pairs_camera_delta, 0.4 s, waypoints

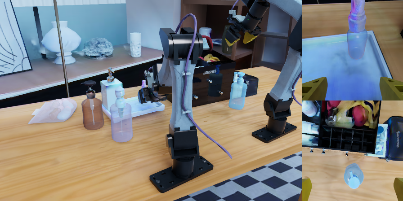R 383 -260 1073, -24 62 74, 85 -23 47, 93. L -11 -17 1103, -32 14 94, 93 -15 34, 57. Camera 503, 0 -91 -41

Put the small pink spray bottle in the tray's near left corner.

R: position x=+0 y=+0 z=+0 | L: position x=+0 y=-22 z=+1 rotation rx=+4.7 ry=-0.6 rz=+1.7 grip=+1
